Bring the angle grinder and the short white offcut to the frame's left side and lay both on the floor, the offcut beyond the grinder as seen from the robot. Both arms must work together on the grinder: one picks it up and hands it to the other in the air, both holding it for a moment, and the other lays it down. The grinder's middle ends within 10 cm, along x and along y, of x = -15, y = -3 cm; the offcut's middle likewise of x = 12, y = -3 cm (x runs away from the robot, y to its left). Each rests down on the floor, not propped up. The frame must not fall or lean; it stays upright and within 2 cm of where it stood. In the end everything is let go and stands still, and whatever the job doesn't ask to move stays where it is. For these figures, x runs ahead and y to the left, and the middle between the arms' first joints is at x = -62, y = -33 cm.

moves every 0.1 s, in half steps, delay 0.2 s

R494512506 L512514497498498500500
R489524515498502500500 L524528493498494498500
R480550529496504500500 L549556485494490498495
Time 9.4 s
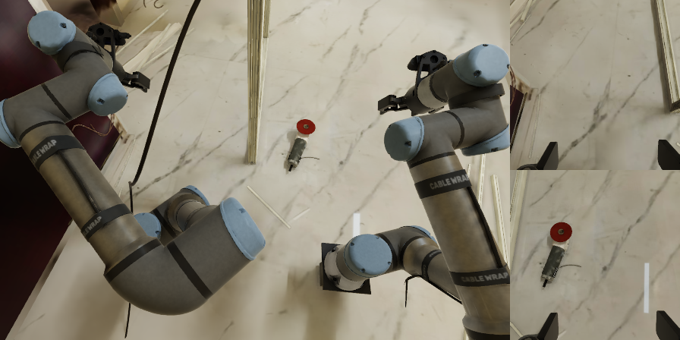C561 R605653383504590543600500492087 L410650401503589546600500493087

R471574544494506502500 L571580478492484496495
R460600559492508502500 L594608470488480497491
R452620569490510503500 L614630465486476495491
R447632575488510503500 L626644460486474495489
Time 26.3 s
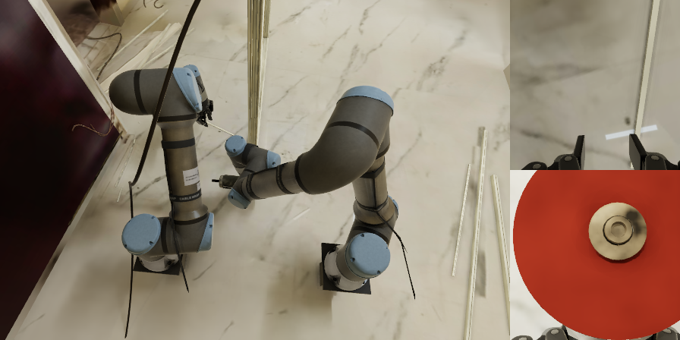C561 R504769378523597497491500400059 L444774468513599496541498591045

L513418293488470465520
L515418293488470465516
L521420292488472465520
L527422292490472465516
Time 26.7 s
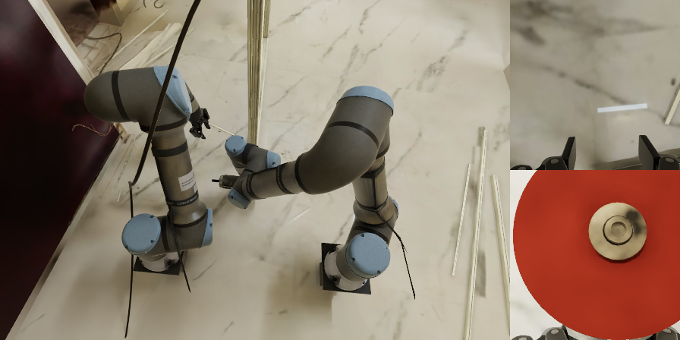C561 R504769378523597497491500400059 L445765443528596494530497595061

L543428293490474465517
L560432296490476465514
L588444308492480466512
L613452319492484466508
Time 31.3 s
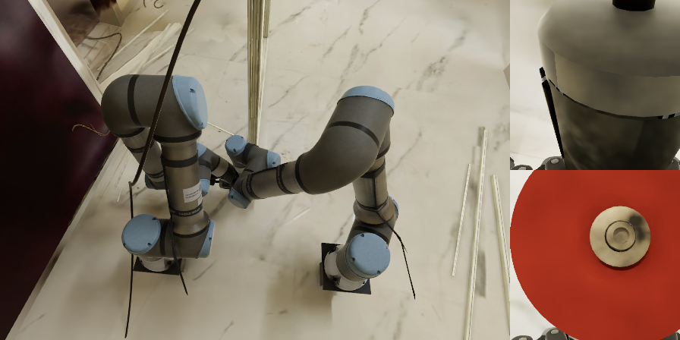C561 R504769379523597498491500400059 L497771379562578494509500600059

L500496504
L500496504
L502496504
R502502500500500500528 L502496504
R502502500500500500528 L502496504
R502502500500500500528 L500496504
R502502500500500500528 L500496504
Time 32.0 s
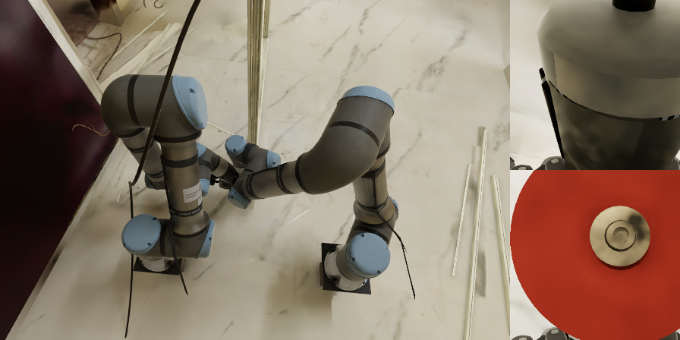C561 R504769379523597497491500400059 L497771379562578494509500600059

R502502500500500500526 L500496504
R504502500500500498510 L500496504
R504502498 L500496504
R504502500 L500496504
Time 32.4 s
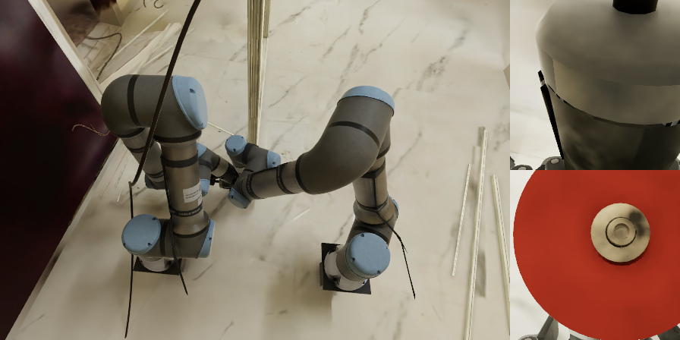C561 R504769379522598498491500400087 L497770379562578494509500600059

L500498502
hold
hold
hold
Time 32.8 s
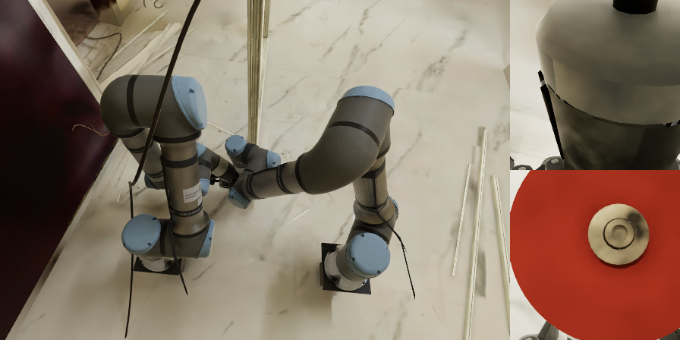C561 R504769379523597498491500400087 L497770379563578494509500600059

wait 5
R498482500
R498464500
R496428498
R494394500
R496358500 L484502503
R498330500 L468504506
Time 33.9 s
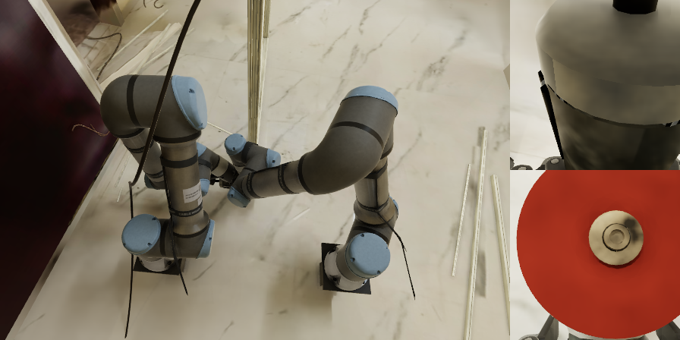C561 R504765379523597498491500400087 L497770379563578495509500600059

R532324496 L435508512
R566328492 L405510518
R611356487 L373514526
R647384485 L348516533
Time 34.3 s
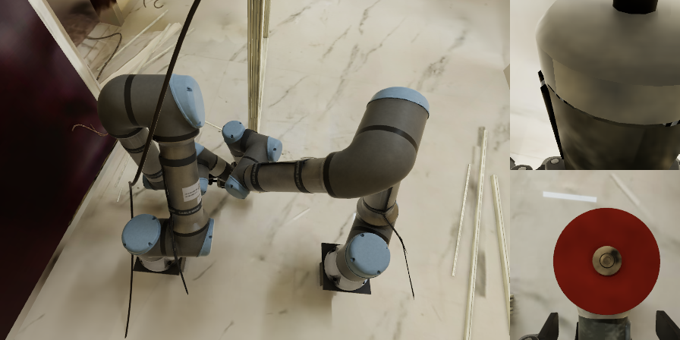C561 R504747379523597498491500400087 L494771380563578494509500600059

R665412484 L334520542
R669430484 L325522551
R653444485 L326526565
R637454486 L328528577
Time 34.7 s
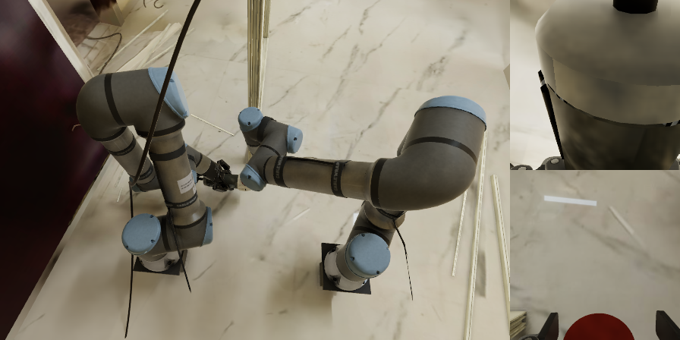C561 R519732377523597498491500400087 L477773384562578494509500600059

R607466487 L342532598
R584474491 L357536613500500502490
R556484493 L378542634
R534490496 L399544650
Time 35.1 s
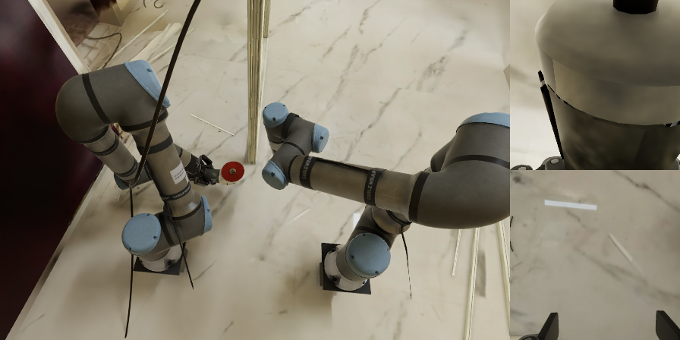C561 R536726376523597498491500400087 L457776393562578495509500600059

R520496497 L421552645
R512498497 L436558634500502502490
R506500500 L454566603
R504500500 L469572578
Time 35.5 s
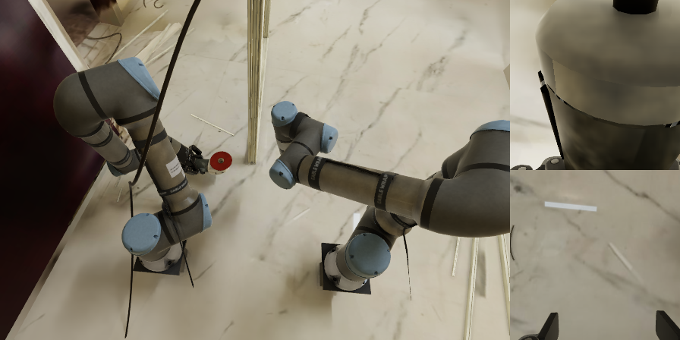C561 R541724375523597498491500400087 L444782410562578495509500600059

L481572549
L488570531
L493560518
L497552510
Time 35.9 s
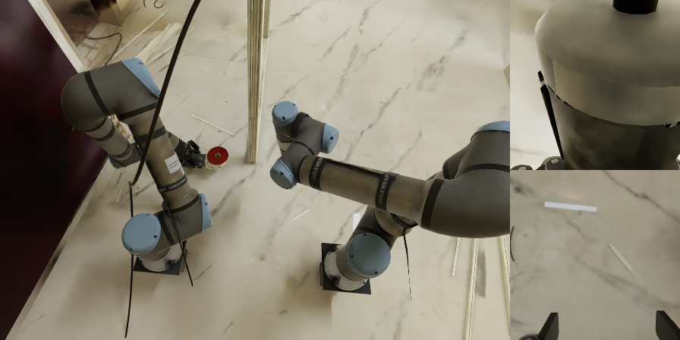C561 R541724375523597498491500400087 L439790420561579494510500600059

L498540506
L500532502
L500520502
L500512500
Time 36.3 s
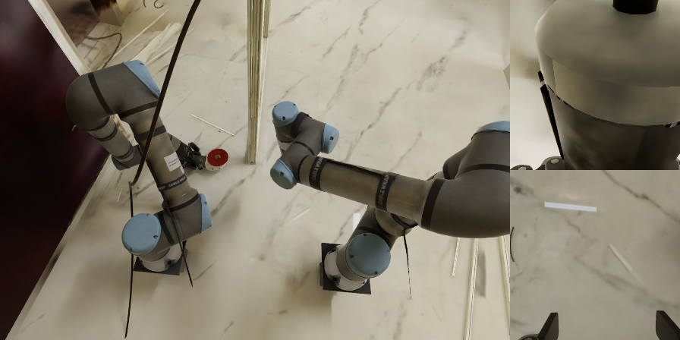C561 R541724375523597498491500400087 L439796422561579494510500600059

L500506502
hold
hold
L500500500500500500529
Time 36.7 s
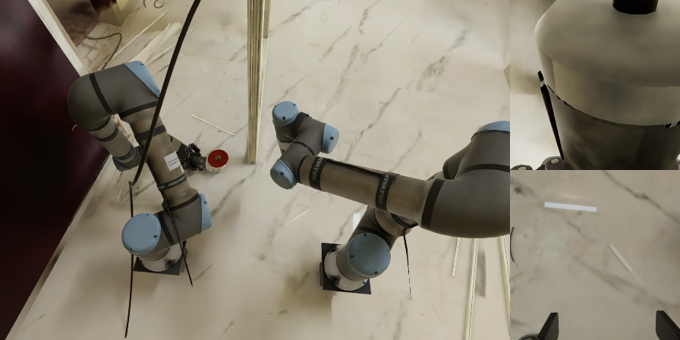C561 R541724375523597498491500400087 L439798422561579494510500600059

L500500500500500500529
L500500500500500500529
L500500500500500500529
L500500500500500500528
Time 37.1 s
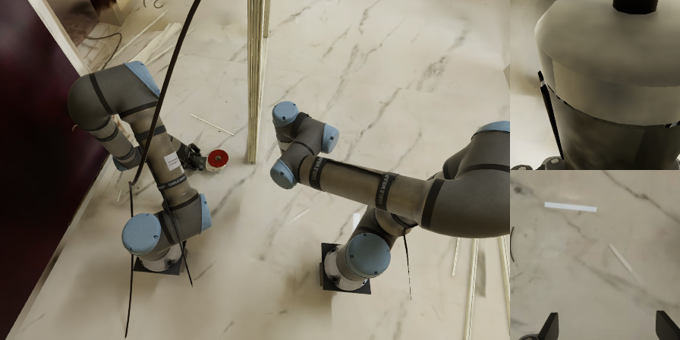C561 R541724375523597498491500400087 L439799422561579494510500600059

L498500500500500502512
hold
hold
hold
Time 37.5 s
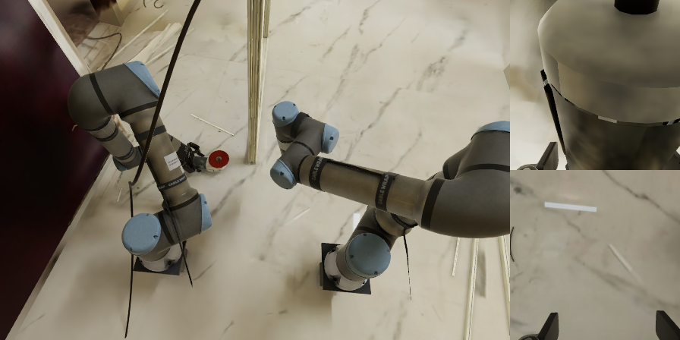C561 R541724375523597498491500400087 L439799422561579494510500600087

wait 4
L496486500
L490474501
L476446501
L464422502
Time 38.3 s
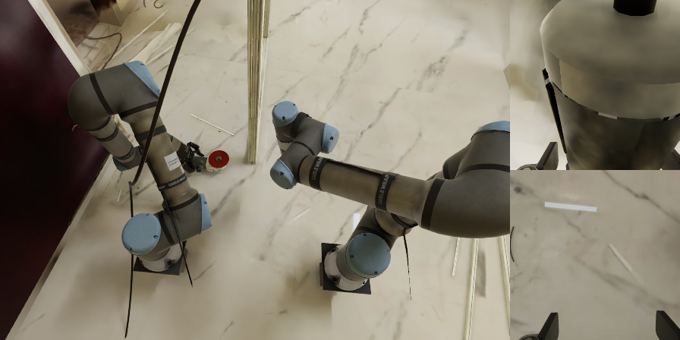C561 R541724375523597498491500400087 L438798422561579494510500600087

L452392503
L442372504
L440364504
L438364504
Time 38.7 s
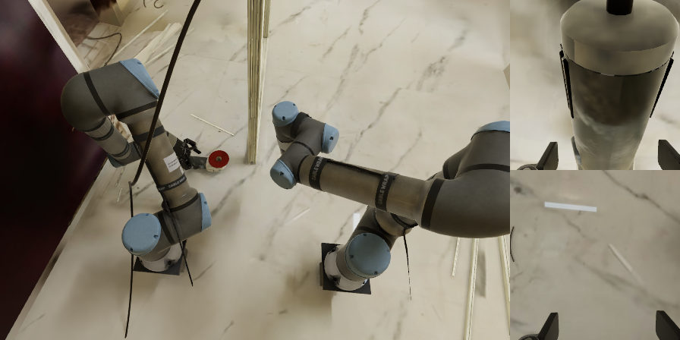C561 R541724375523597498491500400087 L435790422561579494510500600087

L444378505
L450392505
L462416504
L470434502
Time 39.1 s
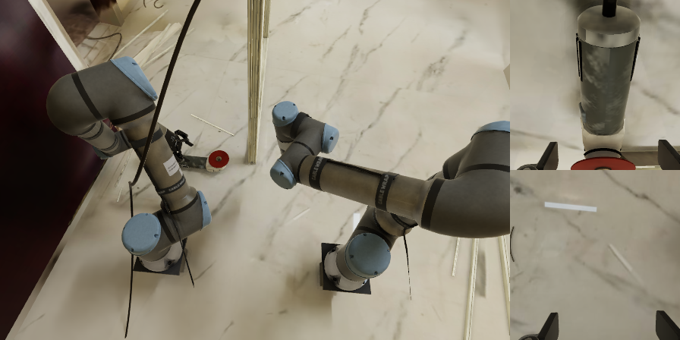C561 R541724375523597498491500400087 L428774423561579494510500600087

L480458501
L486474501
L492486502
L494494502
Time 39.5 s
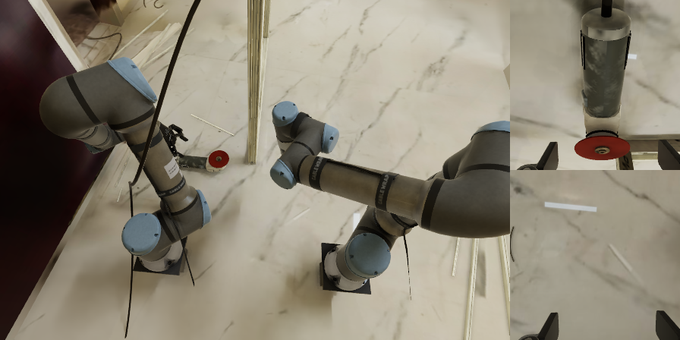C561 R541724375523597498491500400087 L424765423561579494510500600087

L496496502
hold
hold
hold
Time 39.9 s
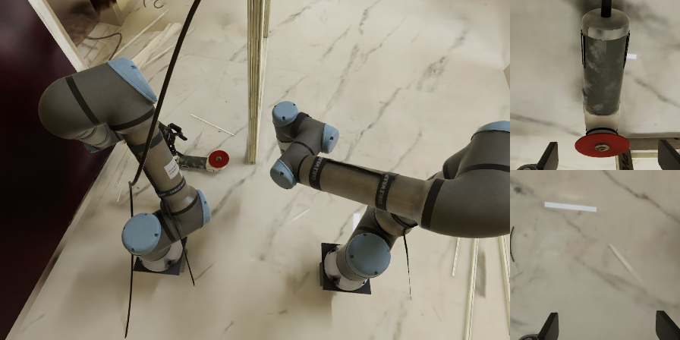C561 R541724375523597498491500400087 L424764423561579494510500600087

hold
hold
hold
hold
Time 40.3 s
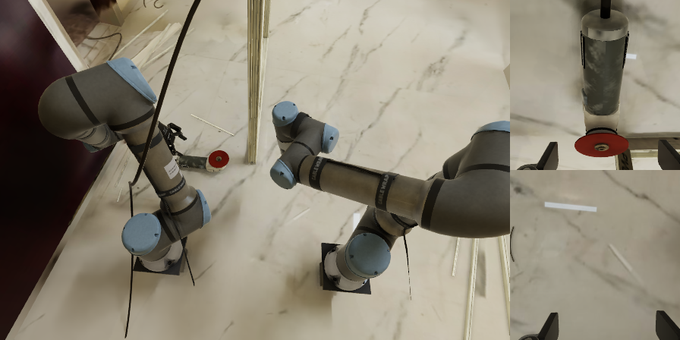C561 R541724375523597498491500400087 L423764423561579494510500600087

hold
hold
hold
hold
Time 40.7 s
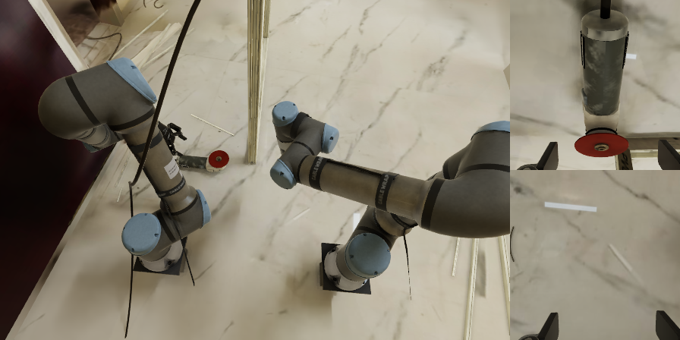C561 R541724375523597498491500400087 L423764423561579494510500600087

hold
hold
hold
hold
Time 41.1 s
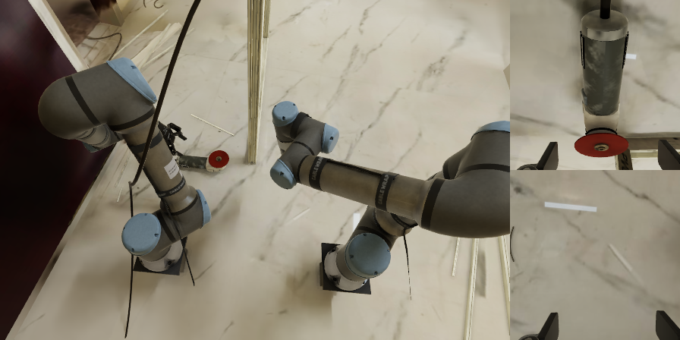C561 R541724375523597498491500400087 L423764423561579494510500600087

done
